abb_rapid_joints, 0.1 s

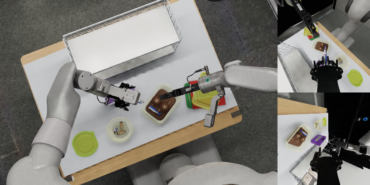R joints 49 59 -90 -104 -48 -27 -1, 318 -37 206, 10 84 -53, 4 53 85, 36. L joints -76 31 112 -65 -38 -22 -68, 357 81 186, -42 -51 -75, -78 63 1, 13. Camera 285 88 1378, 7 -3 -100, -38 -92 0
T_ROB_R: MoveAbsJ [49.4,58.9,-90.1,-103.8,-48.0,-27.0,-0.5], vmax, fine, tool0;
T_ROB_R: g_MoveTo 35.6;
T_ROB_L: MoveAbsJ [-76.3,30.5,111.9,-65.2,-38.2,-22.0,-67.7], vmax, fine, tool0;
T_ROB_L: g_MoveTo 13.5;

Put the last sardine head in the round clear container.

T_ROB_R: MoveAbsJ [49.2,58.2,-90.0,-100.5,-46.0,-29.8,-3.1], vmax, fine, tool0;
T_ROB_R: g_MoveTo 36.4;
T_ROB_L: MoveAbsJ [-75.1,27.1,111.8,-63.1,-39.1,-22.0,-67.1], vmax, fine, tool0;
T_ROB_L: g_MoveTo 0.0;
